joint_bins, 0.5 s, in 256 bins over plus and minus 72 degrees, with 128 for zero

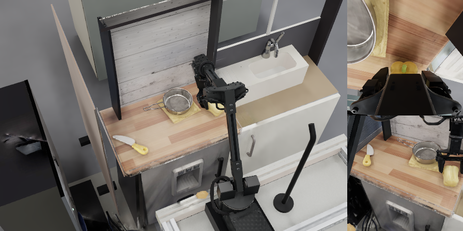R joints -11 37 -10 -11 80 -30, 352 -100 34, -34 -14 -93, 38 -93 1, 51. Camera -428 374 1196, 54 -23 -81, -40 -92 0

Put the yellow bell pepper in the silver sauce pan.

128 128 128 128 128 128 255
